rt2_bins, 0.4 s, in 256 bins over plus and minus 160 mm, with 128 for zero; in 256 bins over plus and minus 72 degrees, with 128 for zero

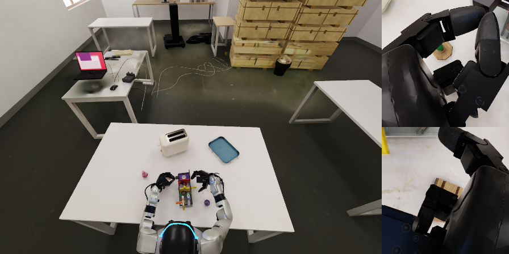R 332 -65 81, -45 58 -67, 86 48 -16, 89, tips -3 30 132, -5 135 128, -40 44 61. L 361 78 68, 14 -95 -26, -98 -17 9, 0, tips 0 -85 126, 1 -87 128, -41 -42 56. Camera -64 -54 1088, 67 3 -74, 4 -100 0

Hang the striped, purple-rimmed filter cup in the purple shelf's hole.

0 102 96 126 122 119 126 69 129 135 129 129 124 129 128 128 128 124 142 160 126 121 126 255 128 128 128 128 128 128 128 128 128
